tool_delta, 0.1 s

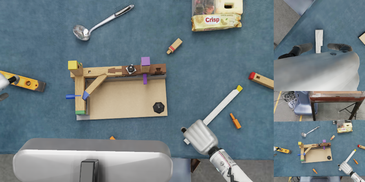R 209 1083 -3, 0 100 0, -70 0 71, 38, tips 3 96 121, -9 129 148, -17 78 93, -35 75 87, -51 83 81. L -408 922 150, 28 96 -1, 65 -18 74, 39, tips -1 87 124, 19 122 151, 18 81 75, 34 84 74, 51 87 68. Camera 1136, 0 99 15, 100 0 0

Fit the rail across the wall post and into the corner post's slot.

R500501508500500500506t500500499i500499500m500500500r500500500l500500500 L500500500500500500504t500500500i500499500m500500500r500500500l500500500
